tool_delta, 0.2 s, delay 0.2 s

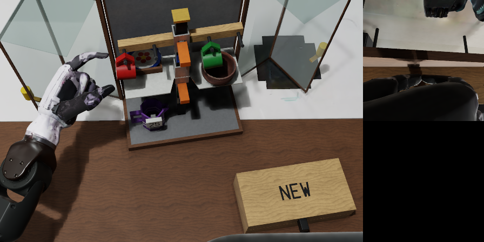R 225 838 192, -11 67 74, -99 0 -15, 0, tips -26 97 160, -27 127 166, -36 102 114, -47 103 106, -63 105 95. L -128 630 420, 92 -36 16, -21 -11 97, 53, tips 15 98 155, 12 171 153, 27 113 100, 43 111 100, 65 111 101. Camera 858, 0 89 46, 100 0 0

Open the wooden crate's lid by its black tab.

R431502483500508500500 L500500500500500500505t500500500i500500500m500500500
